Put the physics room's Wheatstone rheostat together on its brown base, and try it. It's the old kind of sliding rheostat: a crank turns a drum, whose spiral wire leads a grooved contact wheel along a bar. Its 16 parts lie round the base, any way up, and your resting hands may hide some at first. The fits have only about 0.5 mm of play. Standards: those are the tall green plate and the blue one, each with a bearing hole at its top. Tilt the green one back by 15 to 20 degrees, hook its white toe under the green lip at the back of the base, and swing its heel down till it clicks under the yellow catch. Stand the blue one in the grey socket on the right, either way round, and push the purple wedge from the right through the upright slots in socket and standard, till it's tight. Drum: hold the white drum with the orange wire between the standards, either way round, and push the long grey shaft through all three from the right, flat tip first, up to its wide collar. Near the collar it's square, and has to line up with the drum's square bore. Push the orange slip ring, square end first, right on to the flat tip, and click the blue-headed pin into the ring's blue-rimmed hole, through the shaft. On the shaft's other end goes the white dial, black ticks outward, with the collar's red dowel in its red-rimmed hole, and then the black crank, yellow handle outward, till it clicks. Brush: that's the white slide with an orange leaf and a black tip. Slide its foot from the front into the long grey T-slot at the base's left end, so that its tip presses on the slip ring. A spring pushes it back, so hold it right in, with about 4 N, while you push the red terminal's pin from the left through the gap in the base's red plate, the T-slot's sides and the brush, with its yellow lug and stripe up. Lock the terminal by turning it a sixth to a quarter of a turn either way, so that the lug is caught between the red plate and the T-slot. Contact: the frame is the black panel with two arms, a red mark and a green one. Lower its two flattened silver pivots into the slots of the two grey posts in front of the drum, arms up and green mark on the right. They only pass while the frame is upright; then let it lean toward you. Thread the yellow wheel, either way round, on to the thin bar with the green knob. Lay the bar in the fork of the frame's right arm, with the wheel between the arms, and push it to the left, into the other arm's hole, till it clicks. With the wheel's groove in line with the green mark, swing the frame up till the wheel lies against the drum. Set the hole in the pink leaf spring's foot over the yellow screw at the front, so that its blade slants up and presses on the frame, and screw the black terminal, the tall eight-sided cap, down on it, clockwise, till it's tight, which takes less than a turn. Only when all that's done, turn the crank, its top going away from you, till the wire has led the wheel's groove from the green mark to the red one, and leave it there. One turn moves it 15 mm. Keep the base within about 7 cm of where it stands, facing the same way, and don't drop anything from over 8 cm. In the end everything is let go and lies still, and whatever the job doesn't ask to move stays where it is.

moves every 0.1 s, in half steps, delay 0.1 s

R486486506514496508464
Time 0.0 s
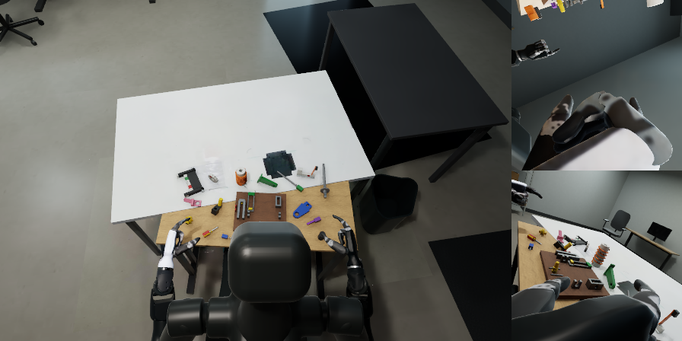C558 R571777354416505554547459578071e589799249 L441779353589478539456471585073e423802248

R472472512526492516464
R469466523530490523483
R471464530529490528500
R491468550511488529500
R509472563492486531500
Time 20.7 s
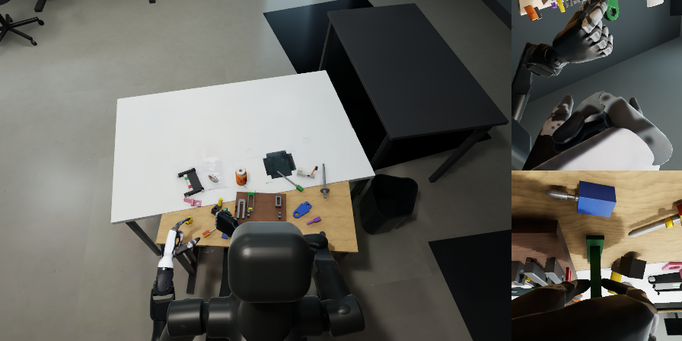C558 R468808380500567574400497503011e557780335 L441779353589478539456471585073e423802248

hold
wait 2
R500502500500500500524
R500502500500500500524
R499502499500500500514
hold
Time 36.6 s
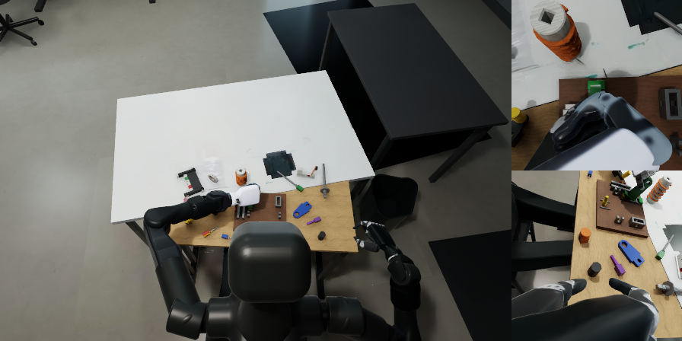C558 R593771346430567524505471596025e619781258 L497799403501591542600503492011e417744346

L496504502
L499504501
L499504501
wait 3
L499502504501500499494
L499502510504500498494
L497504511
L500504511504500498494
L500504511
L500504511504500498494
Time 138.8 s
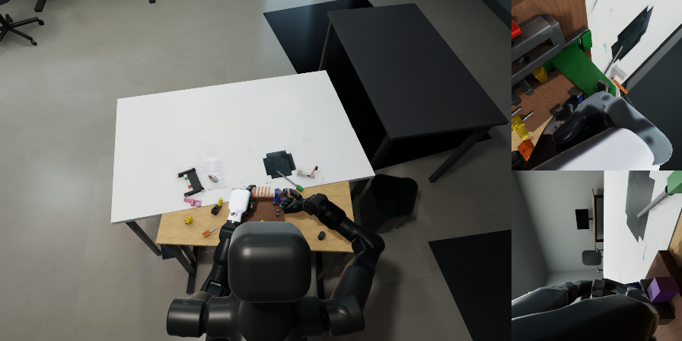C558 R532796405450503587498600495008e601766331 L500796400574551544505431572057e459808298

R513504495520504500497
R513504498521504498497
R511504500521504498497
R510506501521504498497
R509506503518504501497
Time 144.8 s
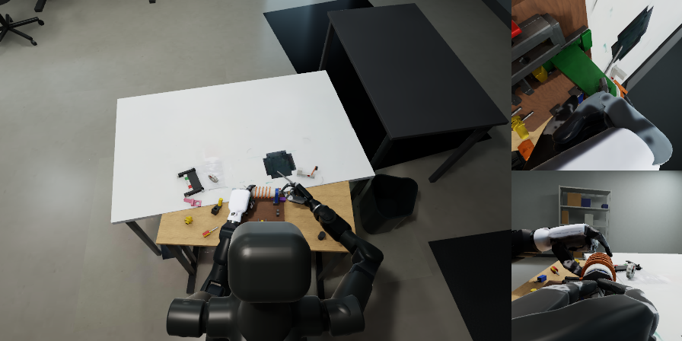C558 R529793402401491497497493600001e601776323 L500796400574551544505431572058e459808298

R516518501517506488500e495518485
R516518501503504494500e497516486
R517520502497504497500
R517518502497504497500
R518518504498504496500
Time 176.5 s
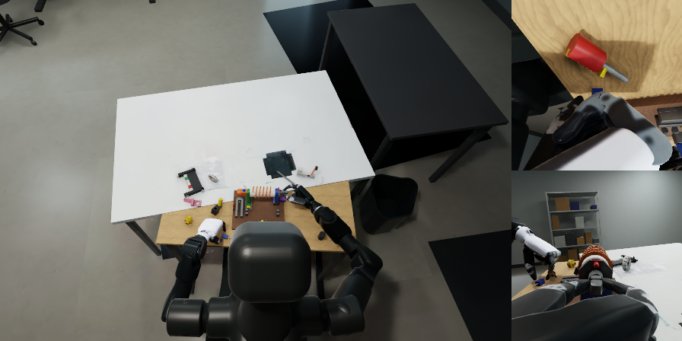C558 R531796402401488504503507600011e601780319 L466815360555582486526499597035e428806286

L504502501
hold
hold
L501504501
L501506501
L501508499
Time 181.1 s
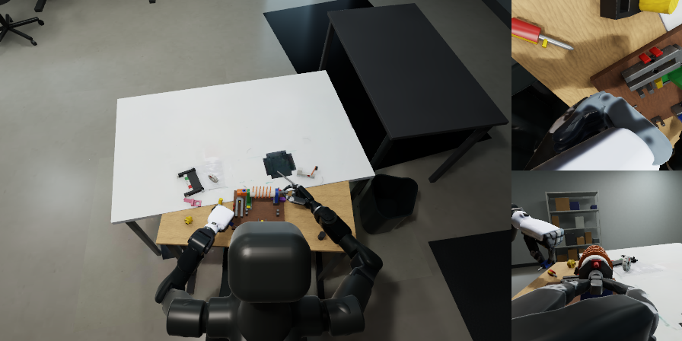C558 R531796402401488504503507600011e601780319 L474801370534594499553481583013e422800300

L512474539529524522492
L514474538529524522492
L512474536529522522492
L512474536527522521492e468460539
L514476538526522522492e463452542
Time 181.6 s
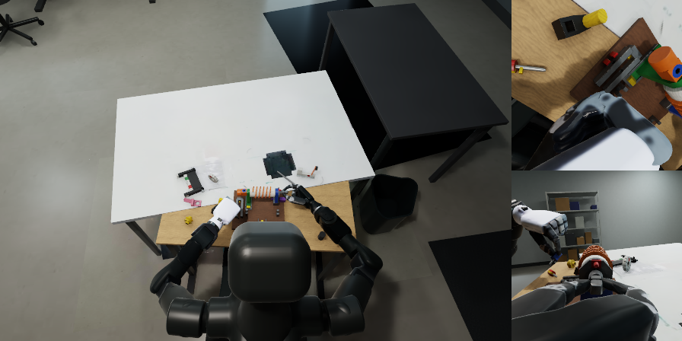C558 R531796402401488504503507600011e601780319 L478795378520597517571474565013e417795307

L508474541527522523492
L508470541529522522492
L511472538529524522492
L514474538526524522492e467440546
L514474538526522522492e464430549
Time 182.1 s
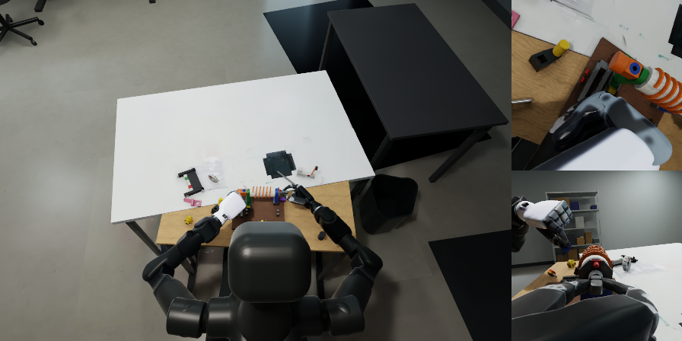C558 R531796402401488504503507600011e601780319 L482790386509593536587475543013e412786315

L507468542530522523492
L507464542532522522492
L509470539529522522492
L514474538526522522492e484434543
L514474538527522521492e484426546
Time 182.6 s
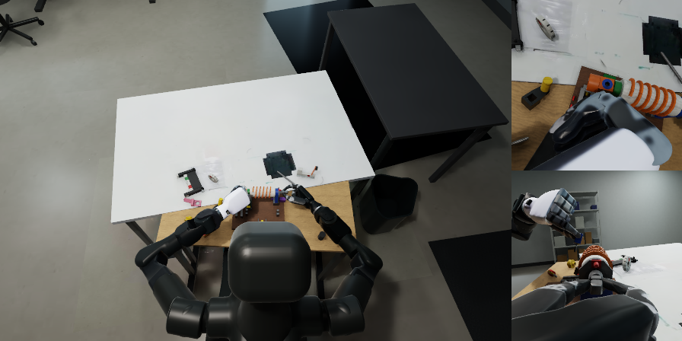C558 R531796402401488504503507600011e601780319 L486785394503583555596483520013e407774324

L508470538527518521492
L504472534522514515492
L506480525516512512492
L505488518512510511492e496460521
L505498513510508510492e496462518
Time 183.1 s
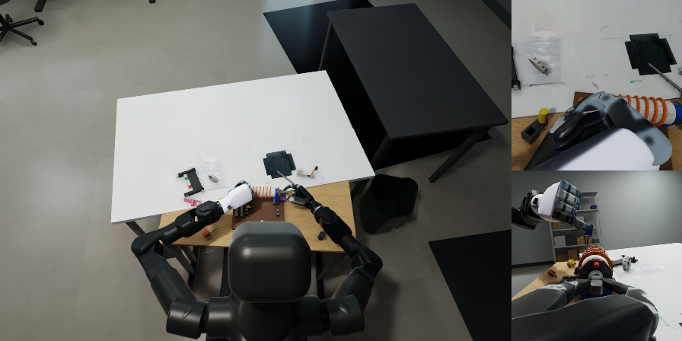C558 R531796402401488504503507600011e601780319 L488781401502573568600493504013e406764331

L503500514512508508492
L503504514512508508492
L503508511510508507492
L503506506504504504492
L502502504e500490506
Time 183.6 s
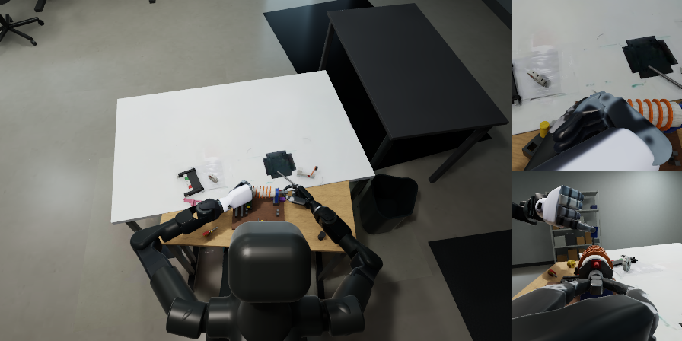C558 R531796402401488504503507600011e601780319 L489782403502568574600499498013e406760333

Le500490506
hold
hold
hold
hold
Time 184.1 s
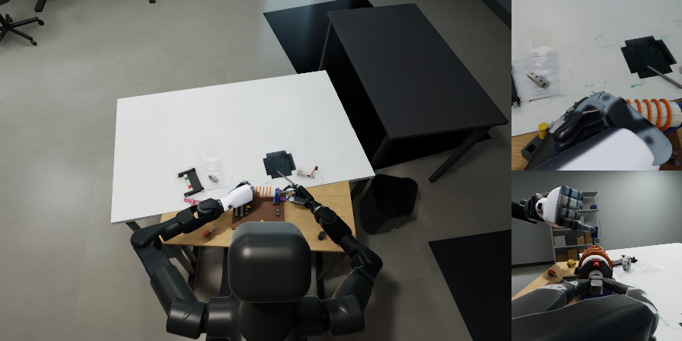C558 R531796402401488504503507600011e601780319 L489782403502567574600500497013e406759334

L500502500
L500504503503502500492
hold
hold
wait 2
L500502497
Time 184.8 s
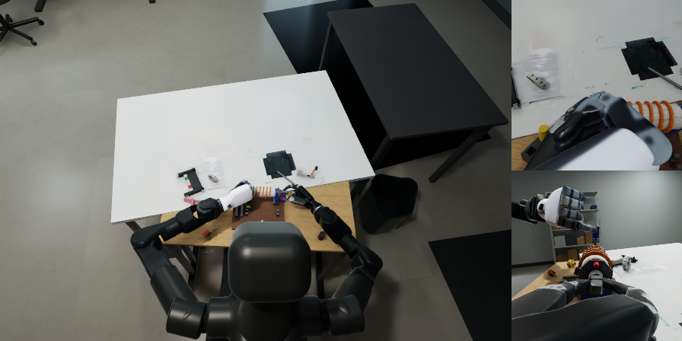C558 R531796402401488504503507600012e601780319 L489782404502567575600500497013e406759334

L500500497500502503492
L500504497
L501506499
L501508499
L500508497
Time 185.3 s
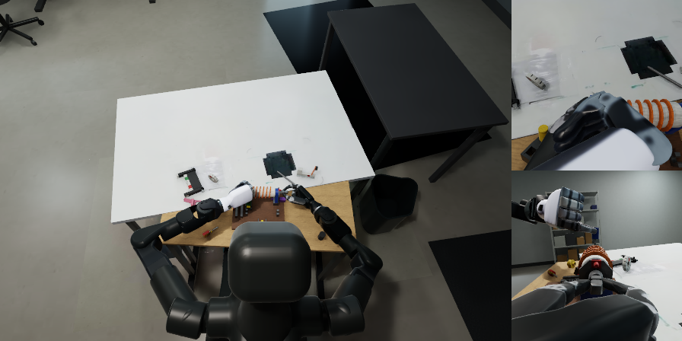C558 R531796402401488504503507600012e601780319 L489782404503566575600500496013e406759334

L500510497
L500510497e499494501
L500514497e499496501
L499514499
L499516499
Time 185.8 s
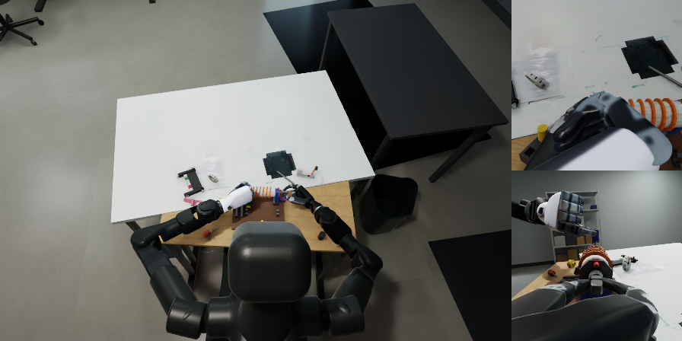C558 R531796402401488504503507600012e601779319 L489784404502566575600500496013e406759334

L500516497
L500500500
L500500500500500500492
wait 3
L500506500
L501512499
L500516497
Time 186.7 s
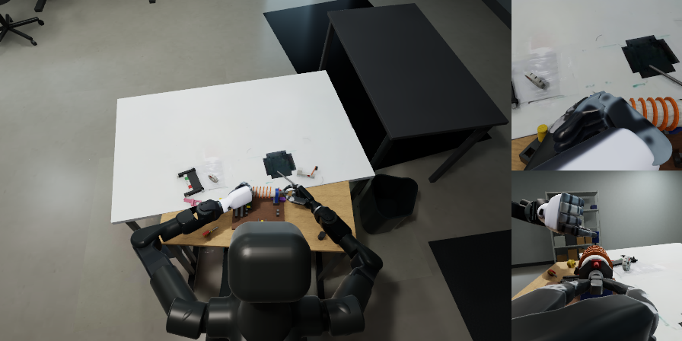C558 R531796402401488504503507600012e601779319 L489784404503565576600500496013e406759334

L497520494
L496524490
L494526489494500503492
L496524490
L498520493
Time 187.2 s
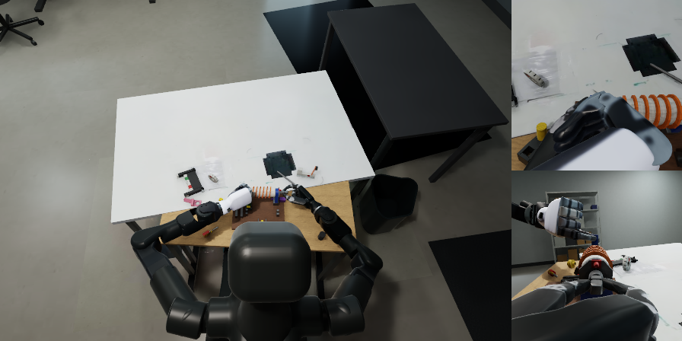C558 R531796402401488504503507600012e601779319 L488786403503565576600500496013e406760333

L500524494
L500528494
L498532493
L501528493
L501528496497500500492
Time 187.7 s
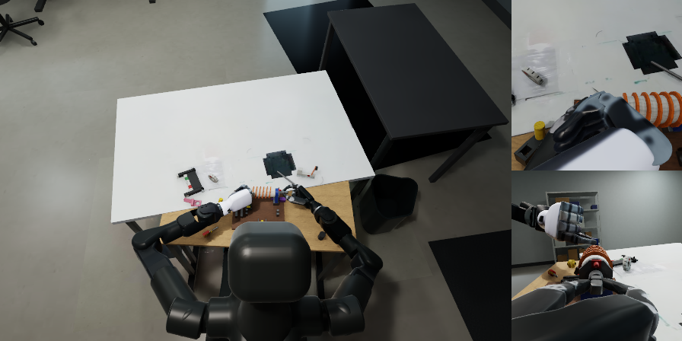C558 R531796402401488504503507600012e601779319 L489788403503565576600500496013e406761333

L501530493
L497536486494500503492
L495536487494500506492
L494538483492500506492
L494542480492500506492
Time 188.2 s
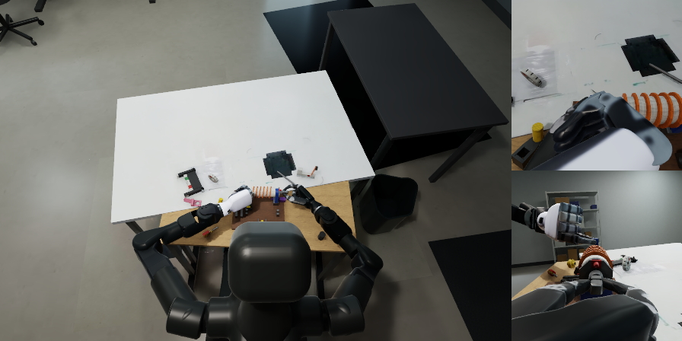C558 R532796402401488504503507600012e601779319 L489788403504563577600499496013e406762332

L492546479492500506492
L500500500500500500492
L500500500
L499506499
L499508499
L499508499
L499508499
L499506499
L499506499
L499506499
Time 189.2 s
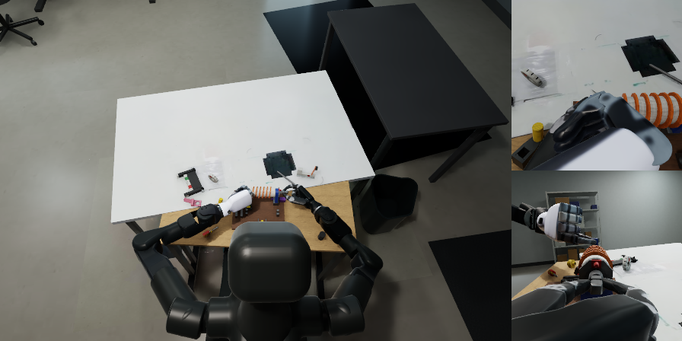C558 R531796402401488504503507600012e601779319 L489788403504563578600499496013e406763332

L499506499
L499506499
L499504499
L499504499
L499504499
L500504497
L500504497
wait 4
R500500500500500500523 L501502499500500500520
R500500500500500500523 L501502499500500500520
R500500500500500500513 L500502500500500500511
L500486506
L500488506
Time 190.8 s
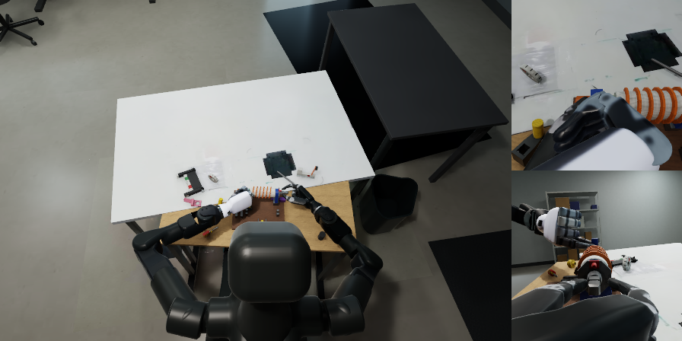C558 R531796402401488504503507600023e601779319 L489791402503564577600500496021e406763332

L502490504
L502492504
R518500495 L498478490501496499500
R538502492 L497462477500492497500
R556496476503502491500 L493458485496484493500
R566490463505504483500 L480464506491476492500
R556490465505504483500 L483476512491480495500
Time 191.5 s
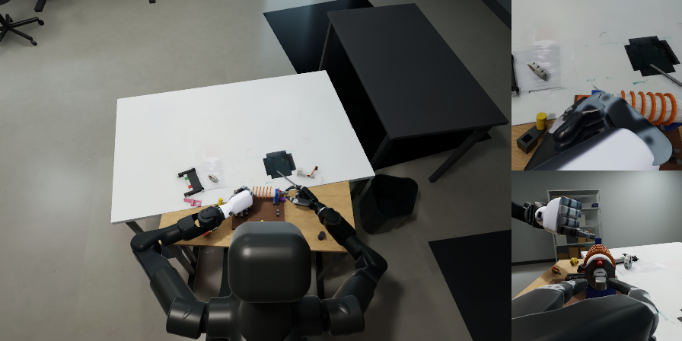C558 R537795399400491503503506600023e606778316 L488785400499566575600496505021e405762331

R556490459504502482500 L481488517489484495500
R557486452505504477500 L474498525484486493500
R558480445506504476500 L468498533484484493500
R564480445506504473500 L464500535484482493500
R564482445506502473500 L463502533483482492500
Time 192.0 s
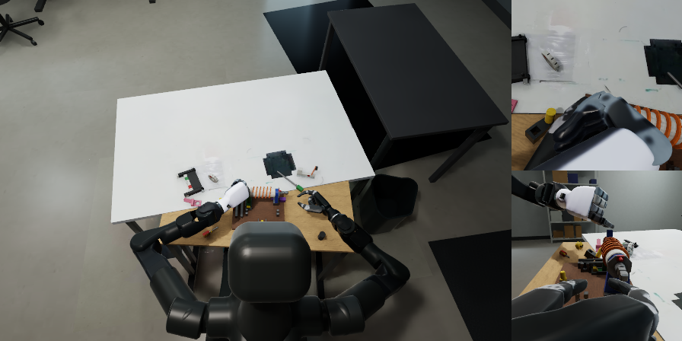C558 R548791389400507506506500600024e620770307 L482785405493576565598492520021e405761332

R562480446508502474500e552454442 L464502532483482492500
R562480446508504474500e551452441 L465504528484482493500
R562482443505506474500 L469506523484482493500
R559484443505504474500 L474508519486482492500
R561482445505504474500 L474508519486482492500
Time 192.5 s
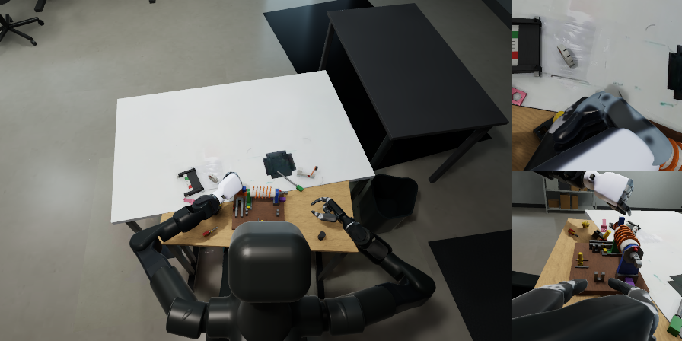C558 R561785377404526510508491599024e632758295 L473788411489586550592489537021e405760332

R562482443506504473500 L474510516483482492500
R561482445506504473500 L476510516483482492500
R559482443505504474500 L476508519486482492500
R561482442505504474500 L476510519486482492500
R558482442505504474500 L475512518486482492500
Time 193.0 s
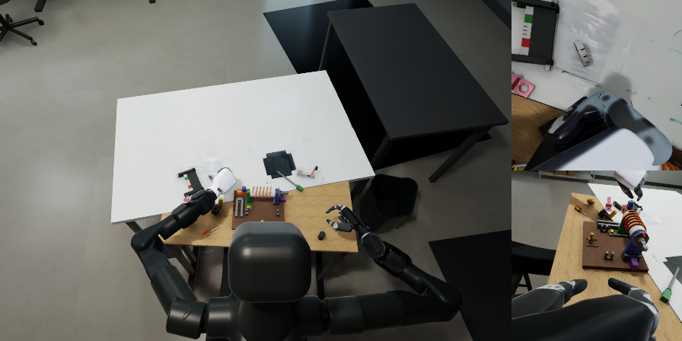C558 R575779364412545516508482598024e639739282 L465792415489593534583490554021e407761334

R558484442504504473500 L472518526484482490500
R558482439504502473500 L468526536481480491500
R554486446502502474500 L468526536484482493500
R544492456501502479500 L477524533487484493500
R533496465501502484500 L484520529490488493500
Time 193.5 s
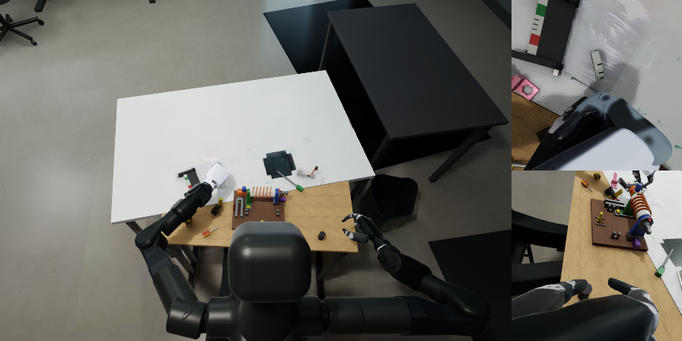C558 R586774354422558521507475597024e641721273 L458798421491598520573493568021e410761336

R523498473500502489500 L486518526490490493500
R518500476498502490500 L492512523491492495500
R512498481498500493500 L493506521496494496500
R508498486 L499500516497496497500
R510500487498500496500 L500498511496494496500
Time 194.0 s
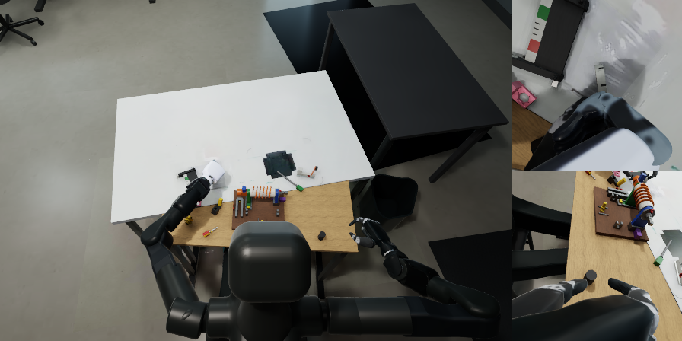C558 R590772350426564523506473596024e640710272 L453804426493599511567496574021e414761338

R510500487500500494500 L500498511493492493500
R511498486500500494500 L497498511490490493500e512480517
R510498484500500494500 L496498513489490495500e513478518
R511498486 L493492516491490497500
R505500489 L499488513497494497500
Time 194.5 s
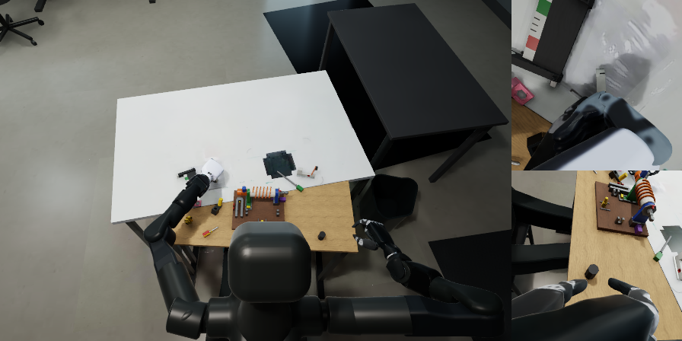C558 R593771348429566524506471596024e639705272 L452805428498600503561499579021e416759341

R503502494 L506490506
R500502497 L506494503
L503496503
L504494501
L504494501
L503494503
L501496501
hold
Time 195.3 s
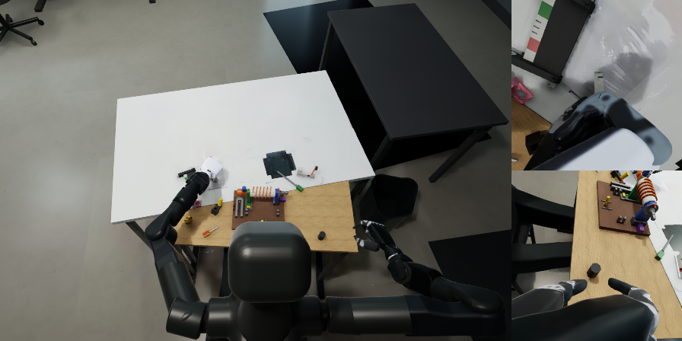C558 R593771347429567524506472596024e639703272 L452804429499600502559499581021e418758342

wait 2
L501510501
L501516501497500500500
L501520501496500499500
L502518504
L503516503
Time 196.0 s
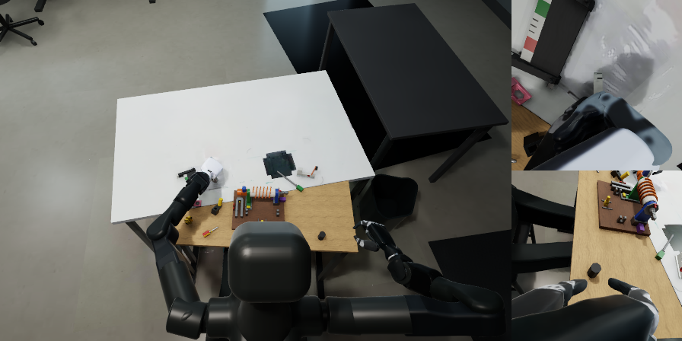C558 R593771347429567524506472596024e639703272 L452806430499600500559500581022e419759342

L501518501
L500518500
L499514499
L499508499
L499506499e499494501
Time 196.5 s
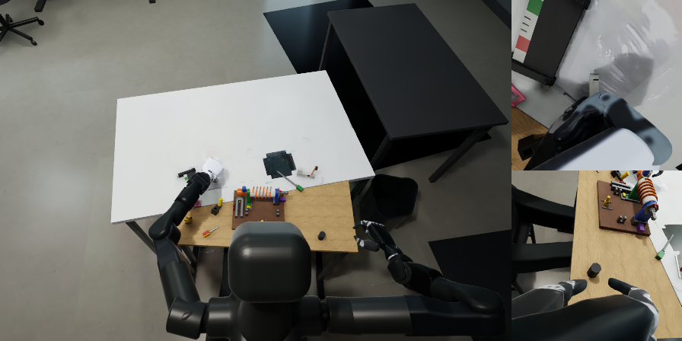C558 R593771347429567524506472596024e639703272 L453808430500600500559499581022e420759343

L496506499e499494501
L494504500
L497498503
hold
hold
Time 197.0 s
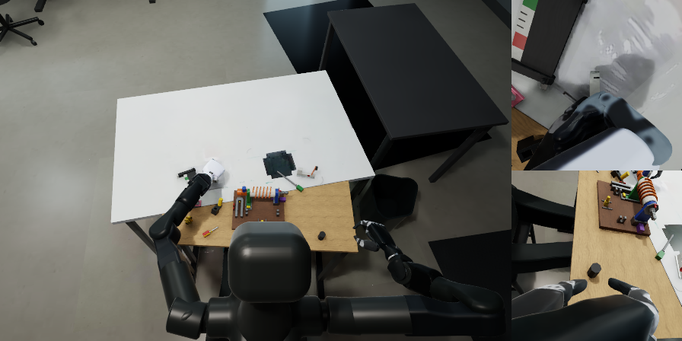C558 R593771347429567524506472596024e639703272 L454810430500600500560500580022e420759343

hold
L500500500500498500476
L500500500500498500476
L500500500499500499492
L501500499499500499495
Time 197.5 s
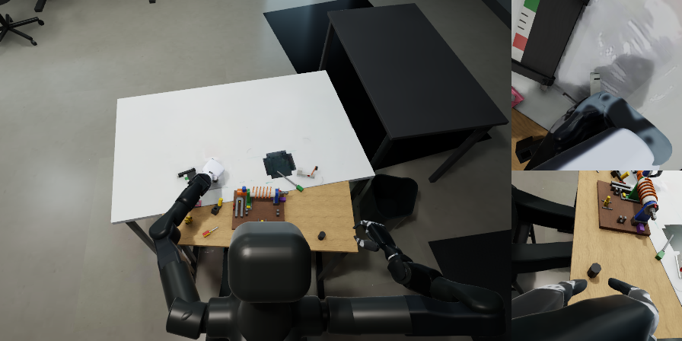C558 R593771347429567524506472596024e639703272 L453810430500600500559500581010e420759343

L500498500499500501495
L500498500500500500495
L500488500
L500476500
L500468500
L497462503
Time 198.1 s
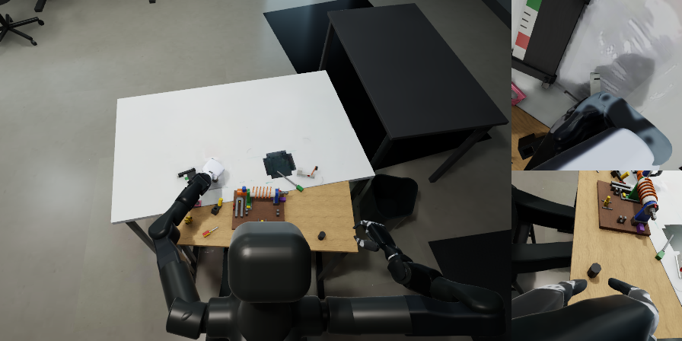C558 R593771347429567524506472596024e639703272 L453808429500600499559501581010e420758343

L497462503
L497462503
L499474501
L499486501
hold
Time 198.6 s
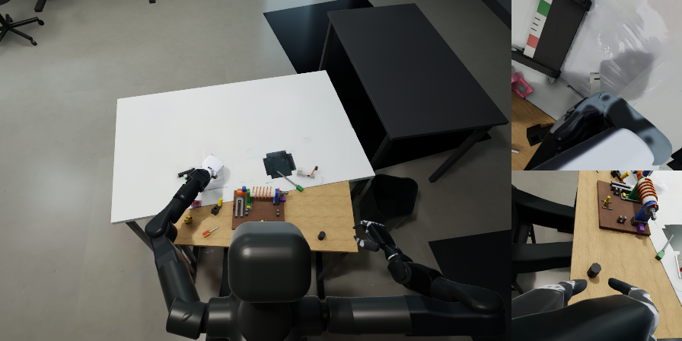C558 R593771347429567524506472596024e639703272 L453801430500600500559500581010e418755343

hold
hold
R479510502511492500540 L515484481506504500495
R458520501521484501540 L533466462513510501495
R455522504520488505527 L536466460516514501495
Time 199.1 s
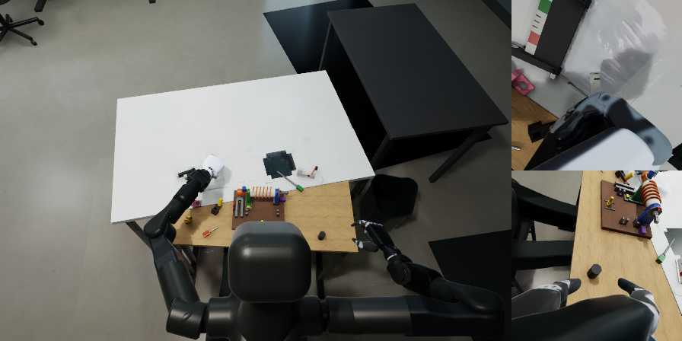C558 R591772346430567523500468595050e639707272 L456798428500600503561498579010e416755342

R450520518516490507510 L529472455514512502495
R440518528517488505506 L526472453514512502495
R427514536519488507500 L534464450518514501495
R447506530513492507500 L522476466513510501495
R446500531510492507500 L523480464513510501495
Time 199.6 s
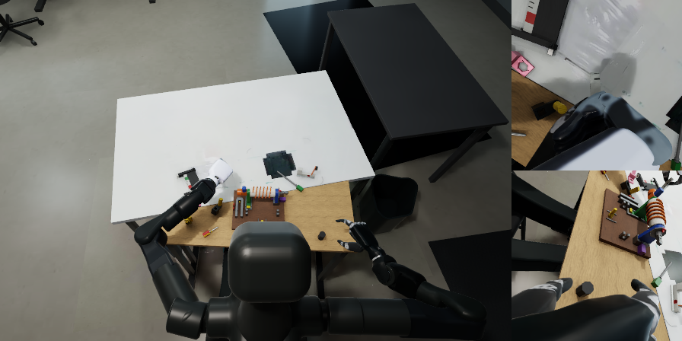C558 R579778350426563524491456589065e641728272 L465788418501599517570488571010e410756338

R439500535510490504500 L529474458516512501495
R427498541511488505500 L541468448518516501495
R444494532510492507500 L527480463511510503495
R443488531510492507500e482564533 L527486463511510503495e498528484
R437490531507490504500 L534482455517512502495e501538482
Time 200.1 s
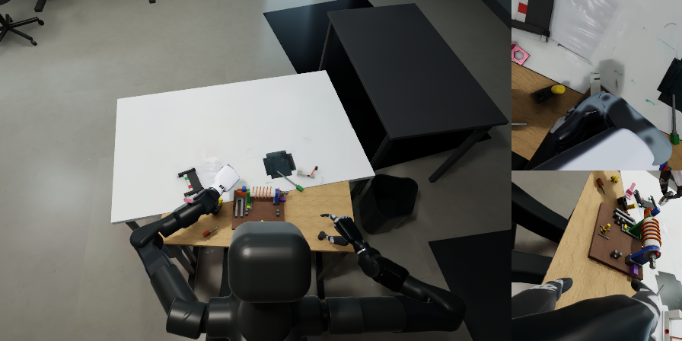C558 R566779356423560522486450585065e639744278 L472781409502596529576480562010e406758335

R426488537509490505500 L550482442518516498495
R447484530509494505500 L540496455510512498495
R444482527507492504500 L537494458511512500495
R437482528507490501500 L540486455516514501495
R423476532509488503500 L551478444520518500495e514540486
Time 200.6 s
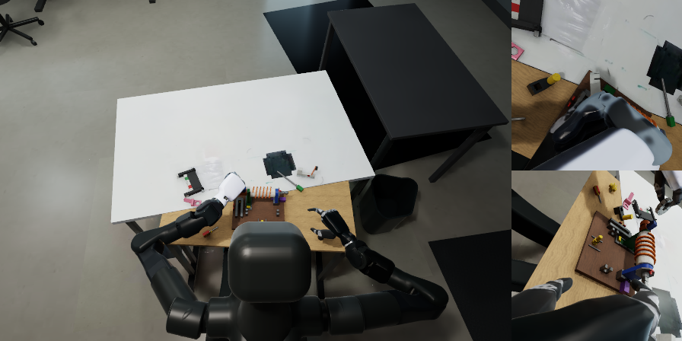C558 R554778362421558519481446582065e635755287 L480776399504591542582473550010e406763332

R444478524507492504500 L536490460511512500495e514540486
R443474523507490504500 L537496458510512498495
R435474521507490501500 L543492452516514501495
R424468524509488503500 L554486441520518500495
R444474518506492503500 L537494458511512500495
